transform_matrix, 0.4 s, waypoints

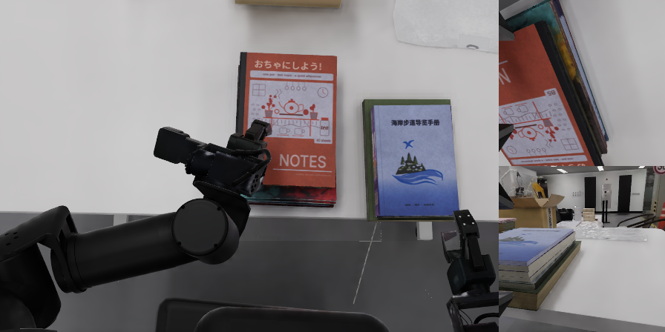R 308 -320 77, 93 19 -30, -30 -7 -95, 80. L 390 39 130, 38 -22 -90, 89 -18 42, 80. Camera 138 31 1152, 22 2 -98, 9 -100 0
right matrix: 0.201 -0.297 0.934 0.308 -0.980 -0.066 0.190 -0.320 0.005 -0.953 -0.304 0.077; gripper: 0.080
left matrix: 0.258 0.890 0.377 0.390 0.957 -0.183 -0.223 0.039 -0.130 0.418 -0.899 0.130; gripper: 0.080

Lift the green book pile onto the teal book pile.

right matrix: 0.263 -0.367 0.892 0.327 -0.965 -0.109 0.240 -0.351 0.009 -0.924 -0.382 0.077
left matrix: 0.428 0.738 0.521 0.366 0.896 -0.274 -0.348 -0.047 -0.114 0.616 -0.779 0.130; gripper: 0.081
